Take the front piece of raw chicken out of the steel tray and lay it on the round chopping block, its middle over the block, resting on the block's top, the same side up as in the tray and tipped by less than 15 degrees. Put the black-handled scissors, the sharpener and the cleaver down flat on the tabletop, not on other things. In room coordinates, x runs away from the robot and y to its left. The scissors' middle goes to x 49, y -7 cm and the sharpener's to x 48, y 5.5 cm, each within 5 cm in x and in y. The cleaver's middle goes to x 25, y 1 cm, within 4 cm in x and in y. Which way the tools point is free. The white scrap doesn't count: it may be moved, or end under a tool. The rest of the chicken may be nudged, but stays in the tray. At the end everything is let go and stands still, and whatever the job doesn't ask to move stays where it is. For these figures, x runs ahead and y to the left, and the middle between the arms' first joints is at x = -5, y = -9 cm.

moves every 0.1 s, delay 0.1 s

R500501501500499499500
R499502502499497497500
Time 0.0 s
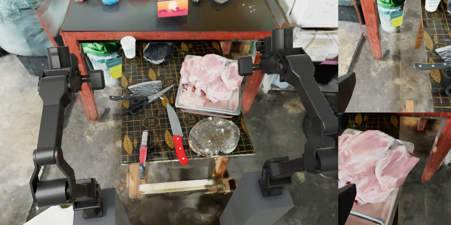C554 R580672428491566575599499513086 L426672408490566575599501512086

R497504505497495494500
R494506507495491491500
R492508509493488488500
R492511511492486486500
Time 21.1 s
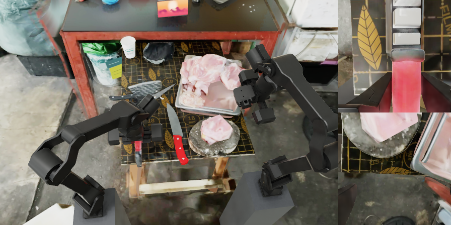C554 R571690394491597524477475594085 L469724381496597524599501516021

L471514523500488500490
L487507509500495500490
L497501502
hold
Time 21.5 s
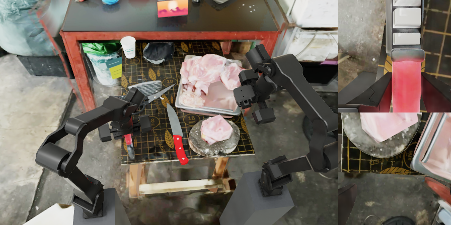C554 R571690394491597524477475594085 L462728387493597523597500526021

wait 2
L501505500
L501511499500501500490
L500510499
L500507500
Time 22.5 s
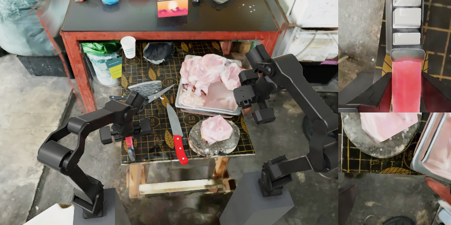C554 R571690394491597524477475594085 L462732387494597524597500525025

L500500500500500500517
hold
hold
hold
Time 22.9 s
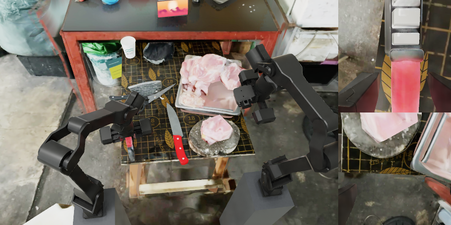C554 R571690394491597524477475594085 L462732387494597524597500525043

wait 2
L500493500
L500485499
L500477498
L500472498
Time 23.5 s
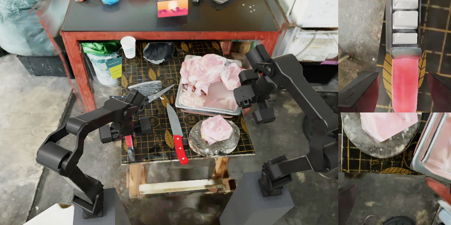C554 R571690394491597524477475594085 L462727386494597523597500525043

L500475498
L500481498
L500491499
L500496500
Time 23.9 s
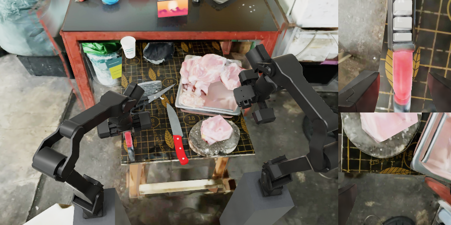C554 R571690394491597524477475594085 L462719386494597523597500525043

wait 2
L500500501
L501500503500503501500
L502499506499506500500
L504500508498509500500
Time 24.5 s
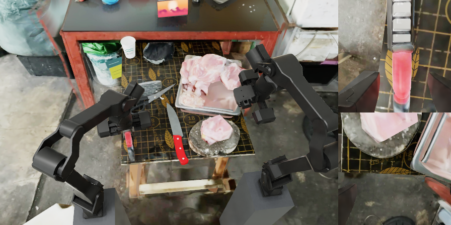C554 R571690394491597524477475594085 L463719387494597523598501522043

L505499512498512500500
L505500514498515500500
L505500516498517499500
L505499518499518499500
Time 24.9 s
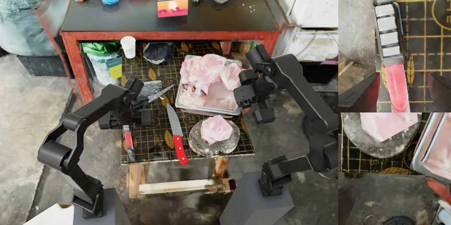C554 R571690394491597524477475594085 L464719392499598521600501503043

L506499521500520499500
L504500523500521499500
L504501523500522499500
L503501524500523498500
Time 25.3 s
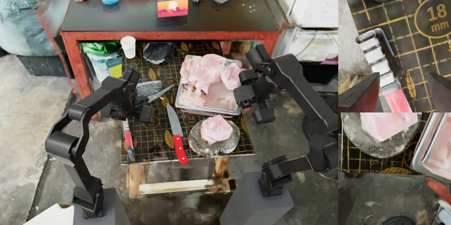C554 R571690394491597524477475594085 L466719400507598519597498475043

L502502524501523498500
L501502525503523498500
L501503524503522498500
L500503525504521499500
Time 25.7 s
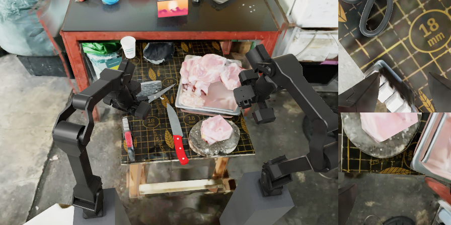C554 R571690394491597524477475594085 L466720410516597518584496446043

L499503523504520498500
L498503521504520498500
L498502520505518499500
L497502518505515499500
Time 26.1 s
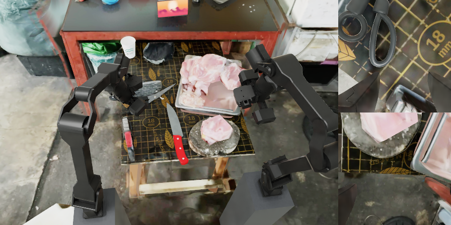C554 R571690394491597524477475594085 L465722419524596517566497425043

L498503515504513499500
L499503512503511499500
L498502509502507499500
L499501505501504499500
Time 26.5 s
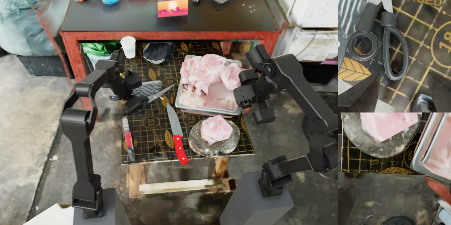C554 R571690394491597524477475594085 L464723424528594518554500416043

L500501502
hold
hold
hold
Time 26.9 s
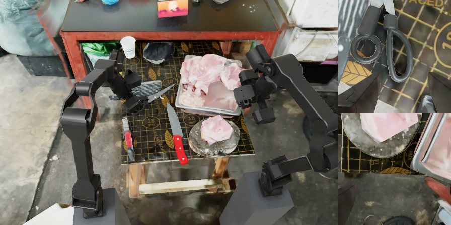C554 R571690394491597524477475594085 L464723425529594518553499415043

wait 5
L501506500
L503511502
L503515501
L503516501
L502510501
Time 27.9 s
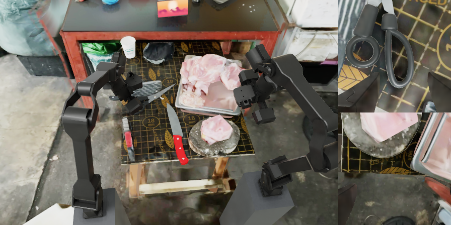C554 R571690394491597524477475594085 L466728425529594518553499415043

L501510500
L500512501
L501515501
L501516501
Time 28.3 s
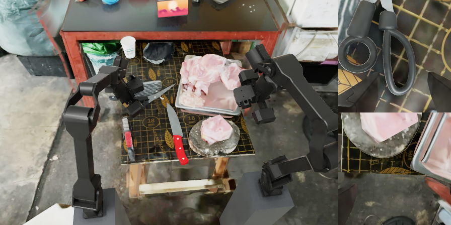C554 R571690394491597524477475594085 L466733425529594517553499415043

L501510500
L500509500
L500510501
L500511500
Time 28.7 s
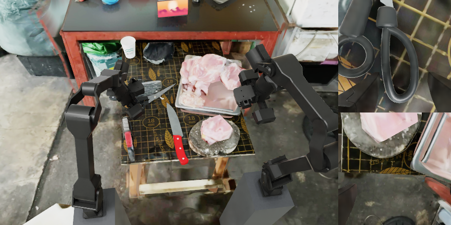C554 R571690394491597524477475594085 L466737426529594518553499415043

L500507500
L500505499
L499505499
L499503500500501500460
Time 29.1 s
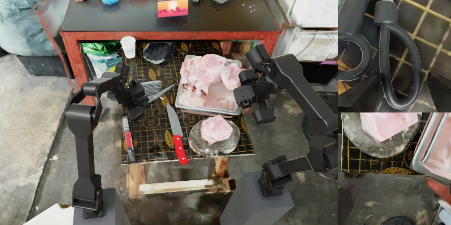C554 R571690394491597524477475594085 L466740425529594517553499415043

L499501501500500501460
L501499501501500500472
L500499500501500500474
L499501499500500500474
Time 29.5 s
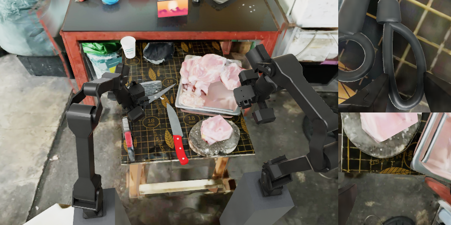C554 R571690394491597524477475594085 L466740426529594518553500415026

L500500500500500500474
L500493499
L500484500
L500476500
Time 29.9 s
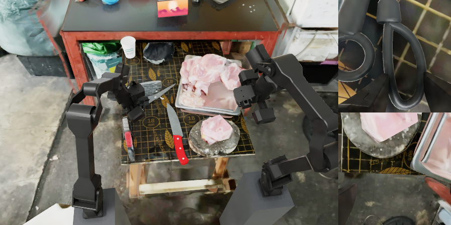C554 R571690394491597524477475594085 L466738425529594517553499415026

L500471500
L499475499
L500480500
L500489500
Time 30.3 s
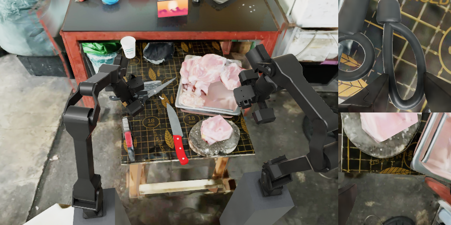C554 R571690394491597524477475594085 L466728425529594517553500415026

L499495501
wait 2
L502500501500499500490
L507502502499496500490
L514504504499492501490
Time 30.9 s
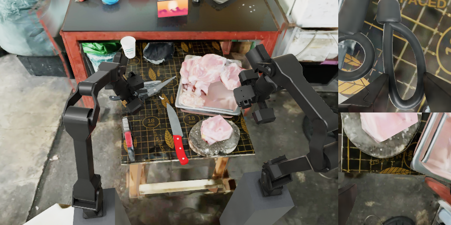C554 R571690394491597524477475594085 L467727426528594518554499416026

L521506505499489501490
L526507506499487501490
L529507506500485500490
L532507505500484500490
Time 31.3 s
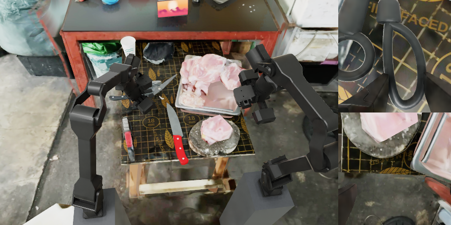C554 R571690394491597524477475594085 L477730428523595521568500427026

L532506504501484499490
L530505503501486499490
L526505502501487498490
L520504501501490499490
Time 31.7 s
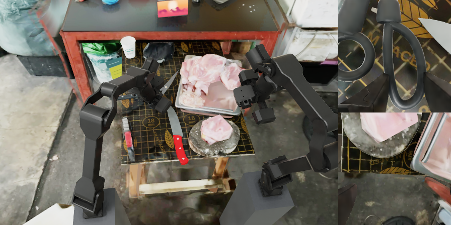C554 R571690394491597524477475594085 L489733428519595526581500442026

L513502501501494499490
L505500501
hold
hold
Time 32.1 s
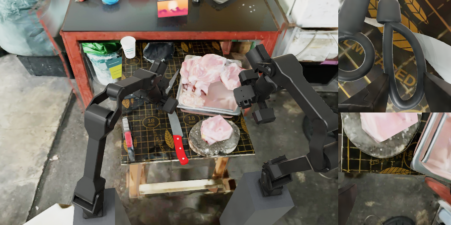C554 R571690394491597524477475594085 L492733429518594528584500446026

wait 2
L499506501
L498511502
L498512503
L498512502
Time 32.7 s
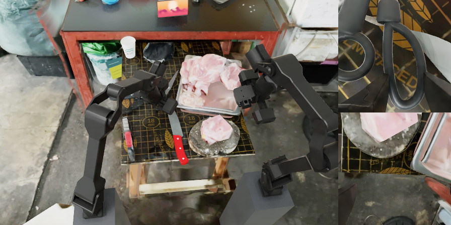C554 R571690394491597524477475594085 L491737429517594528584500446026

L499508501
L500505500
L500504500
L500504500
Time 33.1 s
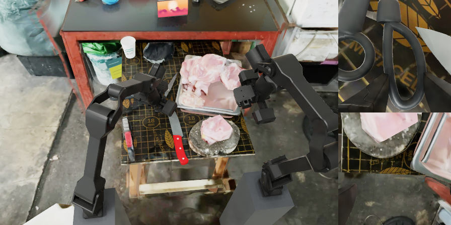C554 R571690394491597524477475594085 L491739429517594528584500446026

L500503500500500500516
L500501500500500500516
L500500501500500500516
hold
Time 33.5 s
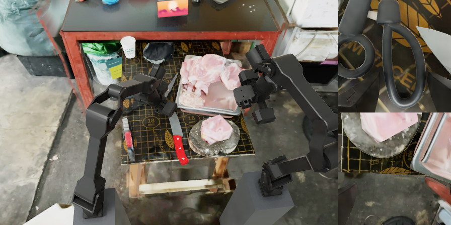C554 R571690394491597524477475594085 L491740429518594529584500446044

hold
hold
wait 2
L499491500
L499483498
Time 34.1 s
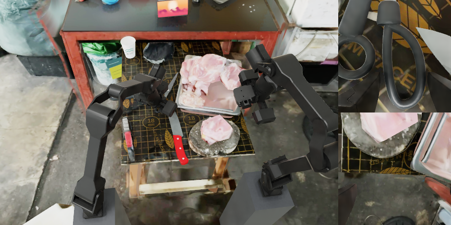C554 R571690394491597524477475594085 L491739429518594528584500446042

L499471497
L498465497
L498469497
L499475498
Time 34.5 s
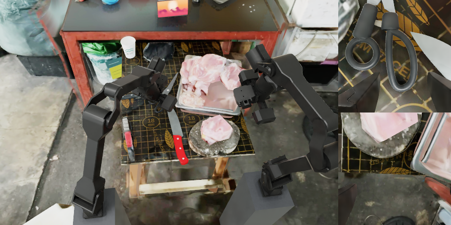C554 R571690394491597524477475594085 L491727429518594528584500446042

L500488498
L500496500
hold
hold
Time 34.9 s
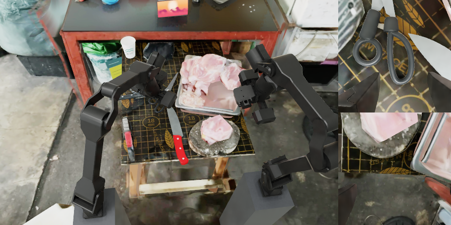C554 R571690394491597524477475594085 L490724428518594528584500446042

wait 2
L499500501
L496500503500503501500
L492500506499506502500
L488500510499509502500
L484500512499512502500
L481500514499515502500
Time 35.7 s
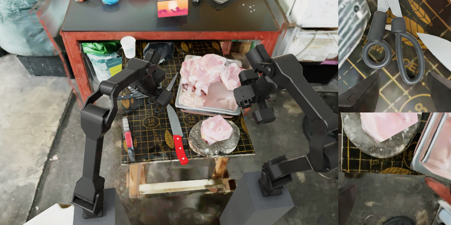C554 R571690394491597524477475594085 L486724432519595525578501437042

L478500515499516503500
L476501514499517502500
L473500514500518501500
L472500514500518500500
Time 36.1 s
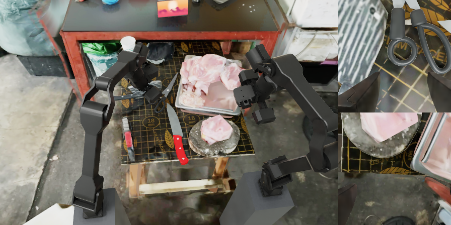C554 R571690394491597524477475594085 L476724438523596519561501421042

L472499514501518500500
L472500511502517500500
L473500510502516499500
L476499508502515498500
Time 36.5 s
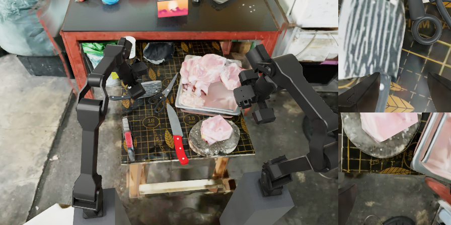C554 R571690394491597524477475594085 L465724443528595514540502409042

L479499506502513498500
L482500505502510499500
L486500504502507499500
L493500502501505500500
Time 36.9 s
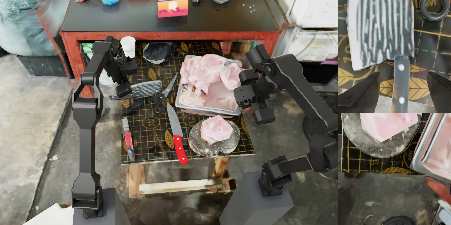C554 R571690394491597524477475594085 L458724445533594512527503404042

L498500501
hold
hold
hold
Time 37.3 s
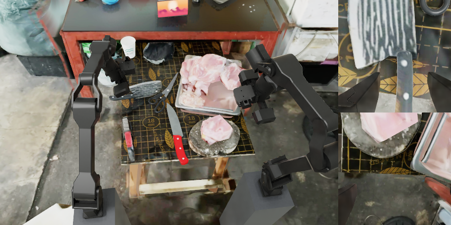C554 R571690394491597524477475594085 L457724445533594511525503403042

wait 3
L501506500499499500500
L501512500498499501500
L502514500498498502500
L503515500498499502500
L502509500
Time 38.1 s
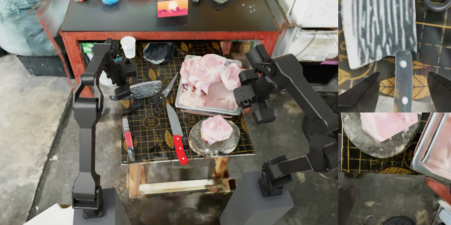C554 R571690394491597524477475594085 L458729445531595509527501404042

L501510500499500501500
L501512500
L501515501499499501500
L501512500
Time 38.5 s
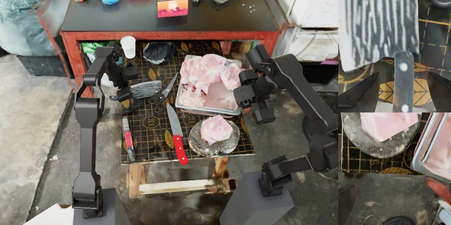C554 R571690394491597524477475594085 L458734445530595508527500404042

L501511500
L500511500
L500509501
L500507500
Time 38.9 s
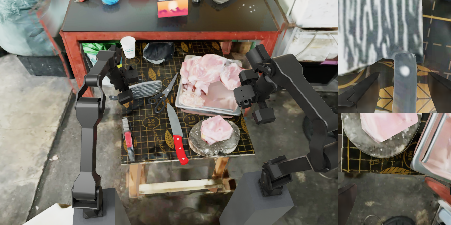C554 R571690394491597524477475594085 L458738445530595508528499404042

L500502500500500500460
L500501500500500500460
L500499501500500500472
L500499501500500500481
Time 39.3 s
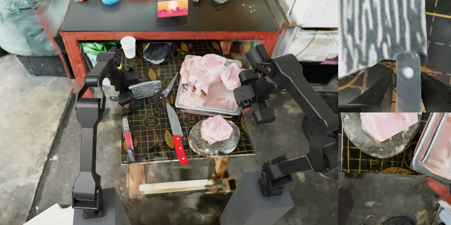C554 R571690394491597524477475594085 L458739445530595508528499404019

L500499501500500500481
L500500500500500500481
L500486500
L500474499
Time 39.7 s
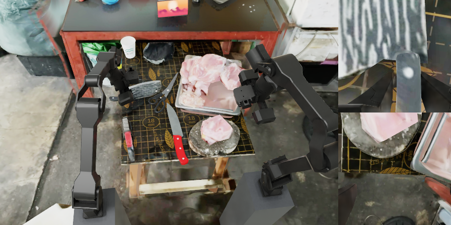C554 R571690394491597524477475594085 L458738445529595508528499404019

L500467500
L501466499
L501480501
L500492501
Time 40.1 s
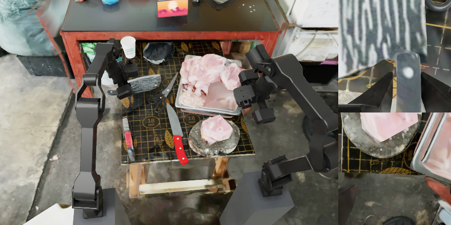C554 R571690394491597524477475594085 L458726445529595507528499404019

hold
hold
hold
hold
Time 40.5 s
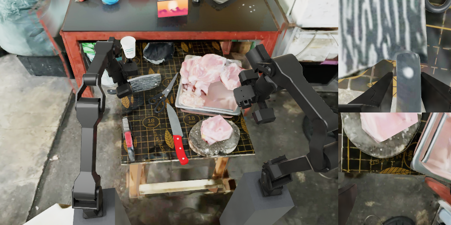C554 R571690394491597524477475594085 L458727445529595507528499404019

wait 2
L501499500
L504499498500499500490
L507499495499496501490
L511500493498494501490
L514500491498493502490
L516500489497491502490
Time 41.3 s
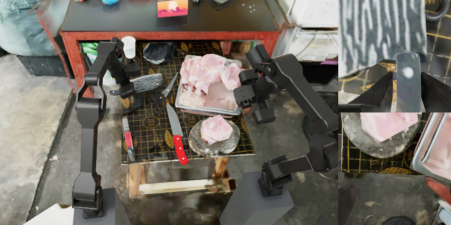C554 R571690394491597524477475594085 L462727442527596507534497406019

L518499487497489503490
L520500484497488503490
L521500482497487503490
L522501479498485503490
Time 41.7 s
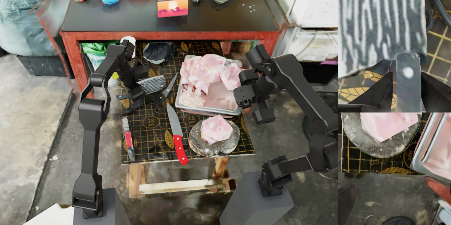C554 R571690394491597524477475594085 L470726436521597508549496413019

L522501476498484503490
L521502474499483503490
L520502473499483503490
L518503471500482502490
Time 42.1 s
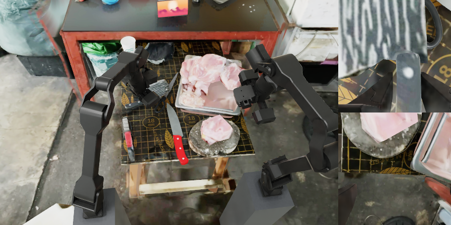C554 R571690394491597524477475594085 L478726426514598511568498426019

L517503470500482502490
L516503468501482502490
L514504468501481501490
L511505468502482500490
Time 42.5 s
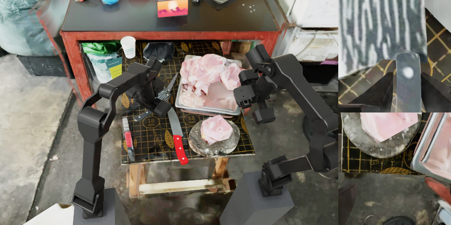C554 R571690394491597524477475594085 L485727414508599515584501446019

L509505468503482500490
L507505469503483500490
L505506470503483499490
L503506472504484498490
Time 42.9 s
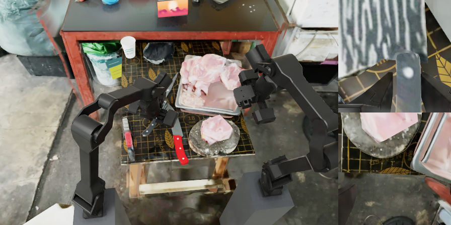C554 R571690394491597524477475594085 L489728401504598521594503467019

L501506474504485498490
L500506476503487498490
L499506478503488498490
L498505481503489498490
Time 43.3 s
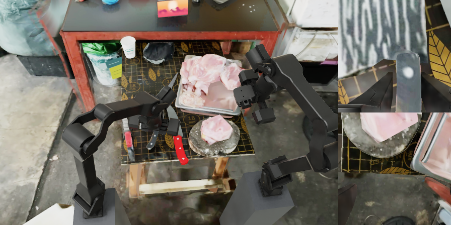C554 R571690394491597524477475594085 L489730391502596526599502486019

L498504485503491499490
L498504488502493499490
L499503491502495499490
L499502495501497499490
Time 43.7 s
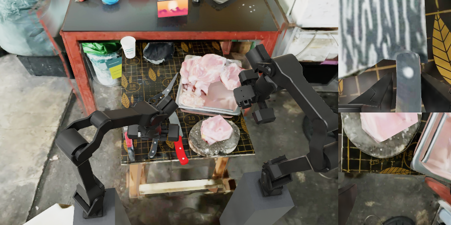C554 R571690394491597524477475594085 L488731386500595530600501496019

hold
hold
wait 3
L500507500
L500512500
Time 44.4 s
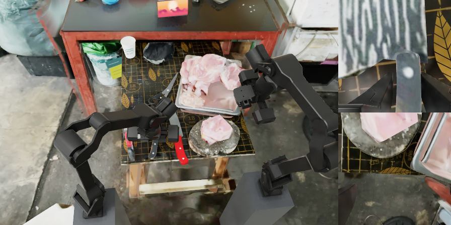C554 R571690394491597524477475594085 L488732386500595531600501497019

L500514501
L500513501
L500510501
L500507500
